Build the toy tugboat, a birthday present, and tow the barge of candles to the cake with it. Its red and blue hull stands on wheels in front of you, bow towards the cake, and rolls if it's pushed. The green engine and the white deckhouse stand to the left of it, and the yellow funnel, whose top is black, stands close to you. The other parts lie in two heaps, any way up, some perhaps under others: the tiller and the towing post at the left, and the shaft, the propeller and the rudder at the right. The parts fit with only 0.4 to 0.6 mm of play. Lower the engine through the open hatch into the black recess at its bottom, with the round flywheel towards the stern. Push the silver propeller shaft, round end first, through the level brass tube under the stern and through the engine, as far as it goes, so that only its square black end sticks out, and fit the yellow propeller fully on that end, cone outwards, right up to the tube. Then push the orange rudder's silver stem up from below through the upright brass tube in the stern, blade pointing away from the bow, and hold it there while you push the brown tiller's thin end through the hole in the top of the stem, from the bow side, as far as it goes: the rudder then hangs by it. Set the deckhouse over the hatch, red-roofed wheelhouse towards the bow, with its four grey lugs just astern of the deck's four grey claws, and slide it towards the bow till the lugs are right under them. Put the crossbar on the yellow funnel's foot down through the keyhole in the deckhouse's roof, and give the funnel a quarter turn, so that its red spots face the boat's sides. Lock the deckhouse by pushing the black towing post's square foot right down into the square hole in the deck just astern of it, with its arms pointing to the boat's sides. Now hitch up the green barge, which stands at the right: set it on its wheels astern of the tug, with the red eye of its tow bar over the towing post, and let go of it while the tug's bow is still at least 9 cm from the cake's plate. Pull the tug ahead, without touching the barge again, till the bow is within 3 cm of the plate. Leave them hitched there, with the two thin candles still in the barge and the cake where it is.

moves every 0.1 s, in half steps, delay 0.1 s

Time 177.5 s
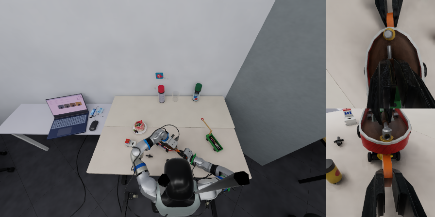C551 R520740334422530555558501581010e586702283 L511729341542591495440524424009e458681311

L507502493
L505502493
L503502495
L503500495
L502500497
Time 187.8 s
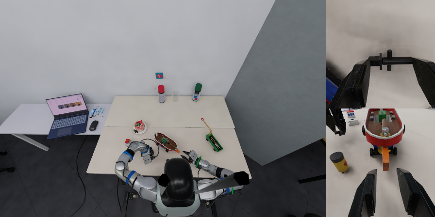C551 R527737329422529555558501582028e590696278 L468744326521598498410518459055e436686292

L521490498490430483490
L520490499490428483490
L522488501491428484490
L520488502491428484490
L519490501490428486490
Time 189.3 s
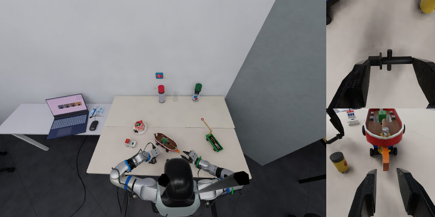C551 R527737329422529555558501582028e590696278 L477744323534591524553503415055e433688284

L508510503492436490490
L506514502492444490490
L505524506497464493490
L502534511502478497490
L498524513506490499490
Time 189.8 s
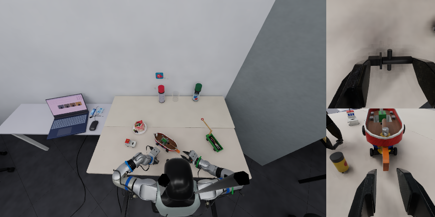C551 R527737329422529555558501582028e590696278 L479749322530591529579493440055e433695283

L496512512506496502490
L498500510
L497500508
L499500509
L500500507
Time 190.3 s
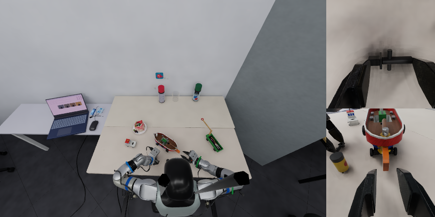C551 R527737329422529555558501582028e590696278 L478751322529591531580495441055e434696283

L499500504
hold
hold
hold
R492486497498500499524 L502498501500500500514
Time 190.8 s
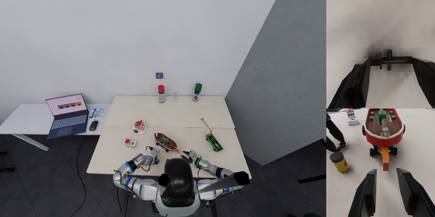C551 R527737329422529555558501582028e591695279 L478751323528590532581496441055e434696283

R484474491497498498524 L502498501500500500509
R465460480492492497512 L497486493498500499506
R451456473489488495500 L495474487
R434480461488480489500 L480456491503498495500
R426506453487476484500 L466448500509496494500
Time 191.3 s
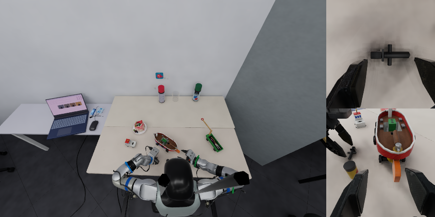C551 R519730325420535548552503585051e590693282 L476747322528590533581496442063e433691280

R428530452489472478500 L435438530523490492500
R434542454492472473500 L416432554535484485500
R452542464496476475500 L396424576546480483494
R465536473498480479500 L393412594554478479494
R486522485499490487500 L390410601559478478500
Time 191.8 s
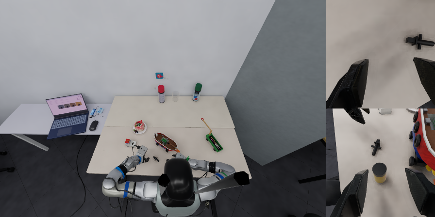C551 R505737316418549529535502594051e585698290 L456736329529580552588499453058e430676270

R496510495502496494500 L381420597558474480500
R502504501 L371462580550474484500
L365492571545474488500
L377532558536476494500
L385554549530478499500
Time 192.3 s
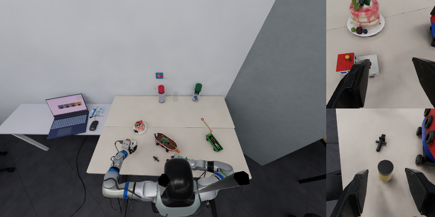C551 R505738316419551528533501594051e584699291 L432729348528548583595497470058e431682271

L408558533520484502500
L423552519514486505500
L446528504505490506500
L466510496501494506500
L483498496
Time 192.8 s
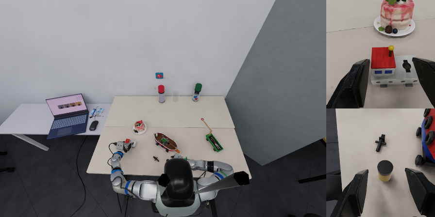C551 R505738316419551528533500594051e584699291 L420739353521538590597499478058e433701276

L491496499
L491498499
L491498499
L493496500
L497496500
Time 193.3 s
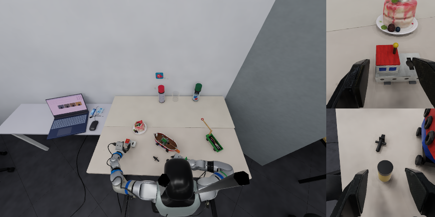C551 R505738316419551528533500594051e584699291 L420739353521539590598500478058e433701276

hold
hold
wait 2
R493508503 L500508507
R488516504 L501514516
R487522505 L500518517500498503500
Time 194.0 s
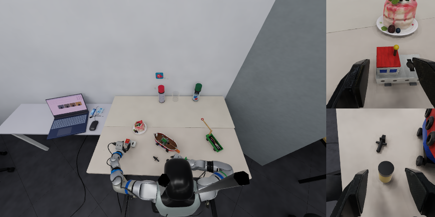C551 R503739316418550528533500595051e583700292 L420739355520537590598500478058e434701277

R494516505 L500518507
R495514504 L504516505
R495514504 L504514508
R492516504 L508516510
R492516504 L503516510
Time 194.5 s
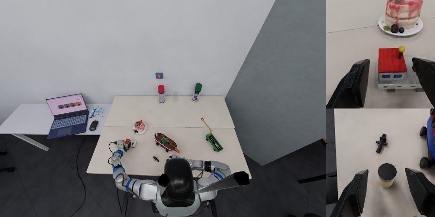C551 R501742317419551528533500595051e580703293 L420741357519538591598501479058e436704281

R492516504 L504516508
R496510502 L504514505
R499506502 L504510501
L506508499
R500502500497500500460 L507506500498502499460
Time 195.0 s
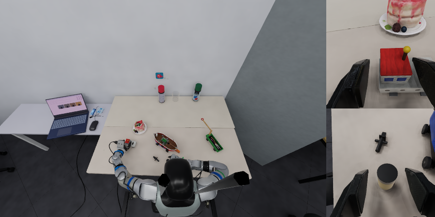C551 R500744317419551528533500594051e579705294 L419743358519538591598501480058e438705284

R500500500497500500460 L506506499498502499460
R500500500499500502464 L507506500498502499460
R500500500500502500476 L506506499498502499469
R500498500500502500476 L504506501498500499469
R500500497499500502476 L504506501498500499469
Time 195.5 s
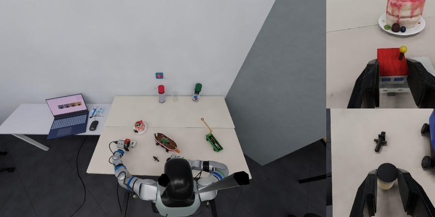C551 R500744318419551529534500594026e579705294 L420743358519538591598501479032e438705284

L504504501
L503504500
L501504498
L501504498
L500504497
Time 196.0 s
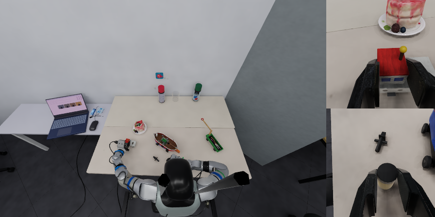C551 R500744317419551529533500594026e580704293 L420743358519538591598501479032e437704283

L500504497
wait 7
R503482502 L500492500
R504464501498502499490 L500482500
R530458499497512500490 L509464501502500497490
R554462499496520502490 L515446503503500495490
R595478503499534502490 L548422509506502487490
R613484506502540504490 L576400517511502481490
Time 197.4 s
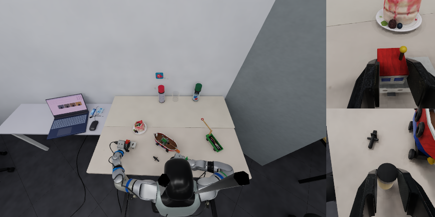C551 R511739318425554538545501589026e586696288 L422740355520543588598497480032e434699278

R626490508504546505490 L608388517512506476490
R624486511507544507490 L624384518511508474490
R606492513507538507490 L631380516508512479490
R595504515505534506490 L632380514505516482490
R558520509504522505490 L631386511502520490490
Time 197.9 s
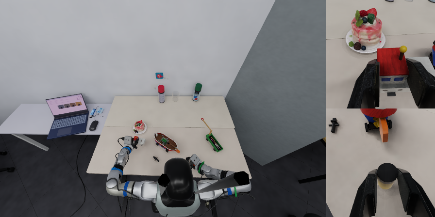C551 R539740320441552562572501569026e593684274 L447723356531542585595482474032e430688274

R537534504502514501490 L632392510502522494490
R513526502 L631410504501526506490e507506539
R508516499 L629428500501528513490e514520556
R505508496 L618464499505528521490
R503506495 L603492503510524527490
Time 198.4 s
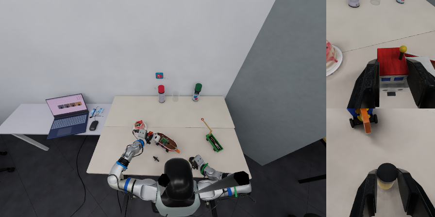C551 R543743321443550565576501565026e593685273 L477708356547546575588484455032e432688282

R503506495 L587522502510520527490
R503506495 L576526507514518525490
R502506497 L549522510516512516490
R501504498 L530516513513506509490
L512496518513500502490
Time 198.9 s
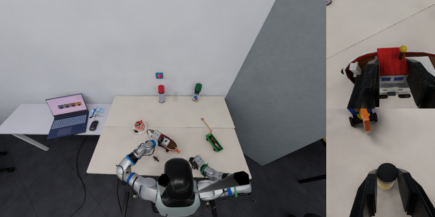C551 R543744321444551565576501565026e593685273 L492718355549553570582499443032e437694292

L506490512509500501490
L500476514510498497490
L499476512510498497490
L499476512510498497490
L499476512510498497490
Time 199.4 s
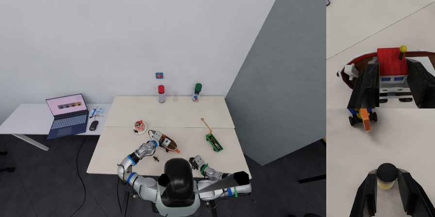C551 R543744320444551565576501565026e593685273 L493720355549553569582501442032e438695292

L499478512507498497490
L500478510507498497490
L501484508505498496490
L502490504
L502494501
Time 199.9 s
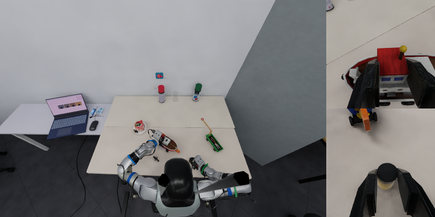C551 R543744320444551565576501565026e593685273 L493717356549551571582501443032e438695292

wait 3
L502504497
L503510495498502499490
R500500500501500498520 L503514495
R500500500501500498520 L502516497
R507486490500500500515 L501516498
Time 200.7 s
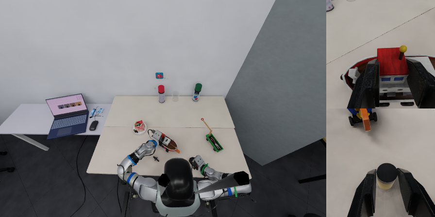C551 R543744321444551565576500565042e593684272 L493718356549550571582501443032e438696292

R515472481498500503500 L503514500
R517458480499492512500 L504510501
R512452486501484520500 L504508501
R508460499505468528508 L504506501
R511470508509458533508 L506506502
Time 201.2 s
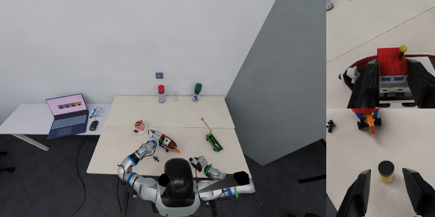C551 R546737316433546558568507573047e593680272 L493720356549550571582500443032e438696292

R512486514514448529500 L506506502501502498490
R516492516518444523500 L506504502504502498490
R517504514521446512500 L504502501507502497490
R519512511522450503500 L503502500507502497490
R519512511519462497500 L503504495509502494490
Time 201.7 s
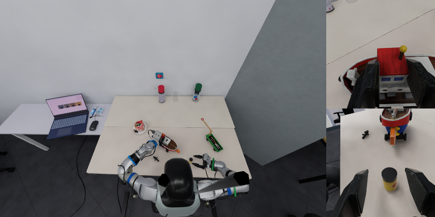C551 R546737317407527526529509595051e592690275 L493720357550548573582501443032e438698291

R516510511517472497500 L503502492513502492490
R515502510511486498500 L502500494514502490490
R510498510507496497500 L500502493513502492490
R509492511 L502500494509502494490
R506492512 L502500497506502499490
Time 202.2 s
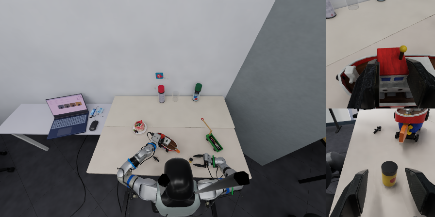C551 R547740317405526514516503599051e590697278 L492721356552538576582500443032e437700288

R506492512 L504500498
R506492512 L504500498
R503494510 L502500497
R503496507 L504500498
R502496504 L504500498
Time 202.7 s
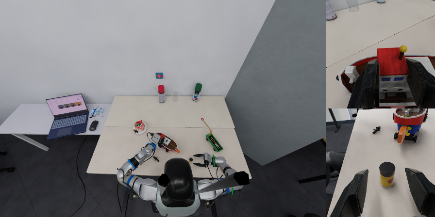C551 R547739318405527515516502599051e590697278 L493721356553538576582501443032e437701287

hold
hold
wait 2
R489510502 L500500500500500500514
R477520506 L499500502501500498511
R469528503 L495500504501500498508
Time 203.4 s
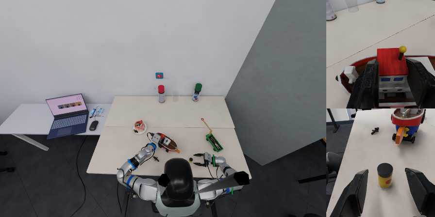C551 R546739319405525517517500598051e590697278 L493721356553537576582501443041e437701287

R470530498 L492502504
R478526497 L489504505
R488518496 L485504507
R493510495 L483502510
R496506495498496499460 L479502512
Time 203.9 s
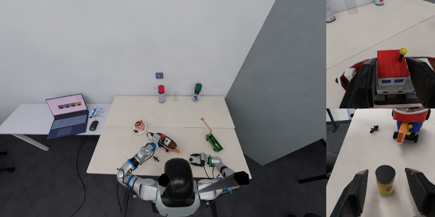C551 R543743320405526517517500598051e589700280 L492721356554536576581500442041e437700287

R496506495498496499460 L479502512
R496506495498498499464 L479498512
R495506494498498499475 L479500512
R496504495498498499475 L480500511
R499506494497498498475 L483500510
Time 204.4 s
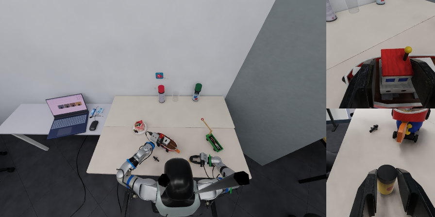C551 R542743320405527516517499599026e589700280 L490721358555537575581500442041e437700287

R499506494 L484498509
R499504494 L484498509
R501504496 L487498508
R500504497 L488500506
R501504498 L489500505
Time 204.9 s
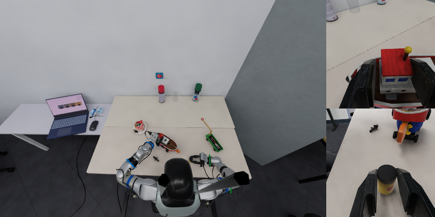C551 R542743320405527516517500599026e589700280 L489721358555537575581500441041e436700287

R501504498 L489500505
L490500503
L492500504
L496500502
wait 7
L502502497
L505502493496500499500
L502496490
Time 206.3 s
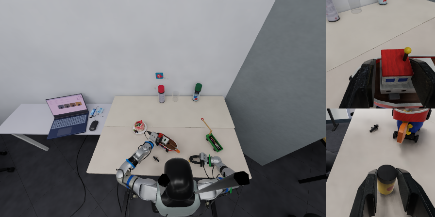C551 R542743320405527516517500599026e589700280 L488721359553537576582501443042e436699286

L502494487
L499486484
L499484484
L500482483
L500482483
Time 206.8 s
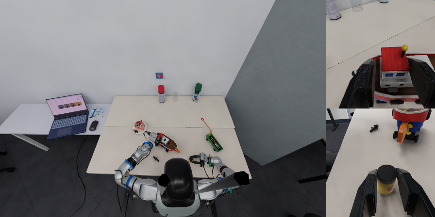C551 R542743320405527516517500599026e589700280 L487719357552539576582500443042e435697285

L500482483
L500482486
L496480492500504500500
L495482497497504500500
L493482500496504502476
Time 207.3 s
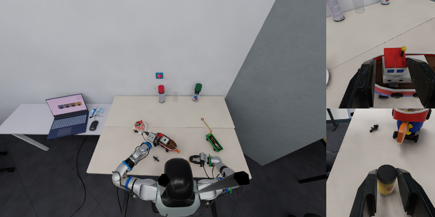C551 R542743320405527516517500599026e589700280 L484715355551539576583502444042e433694283

L488482504493502503476
L481488506490502503487
L480492508488502504500
L480508508489500505500
L480520508491500506500
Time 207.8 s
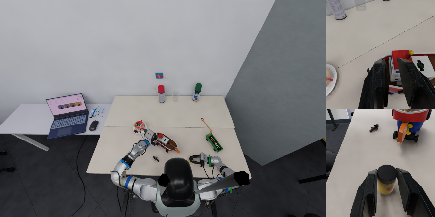C551 R542743320405527516517500599026e589700280 L480712357550545574582502444018e433690284

L488530504492502504500
L493528503
L502524501
L503518500
L506514499498502499500
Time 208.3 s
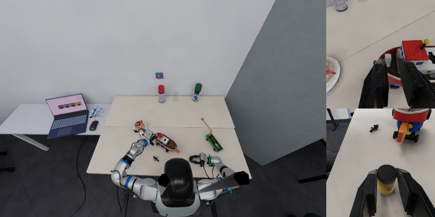C551 R542743320405527516517500599026e589700280 L477717358548549573583502444018e433691285

L506514499
L506514499
L503514500
L504514498
L504514498498502499500
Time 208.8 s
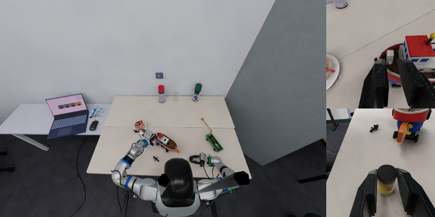C551 R542743320405527516517500599026e589700280 L476720358547549573583502445018e433692285

L507512497
L506514499
L506510499
L507506497
L508504496
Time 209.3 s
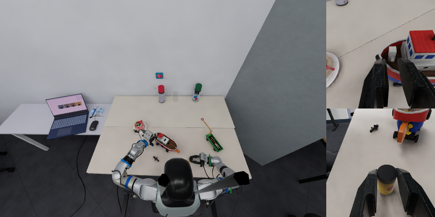C551 R542743320405527516517500599026e589700280 L476721359547550573584502445018e433693285

L508504496
L510502497
L510502497
L507502497
L506500499
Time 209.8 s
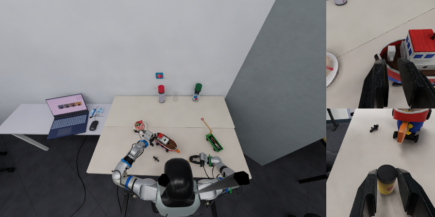C551 R542743320405527516517500599026e589700280 L476722358548550572583501444018e434693285

hold
hold
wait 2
R498484499499500502490 L504504508
R496468499499502504490 L509508516
R484442509500510503490 L509512521
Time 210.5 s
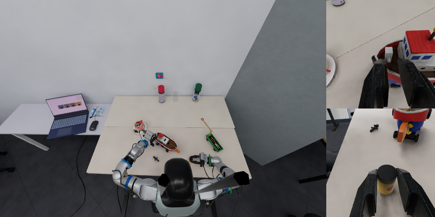C551 R542743319405529514516503599026e589697280 L478722359549549572582501443018e434694286

R470416525507518505490 L509516521
R441394546508532506490 L507516517
R418384562508544506490 L504514515
R401388568507552507490 L502510511
R397396567505554506490 L500506510
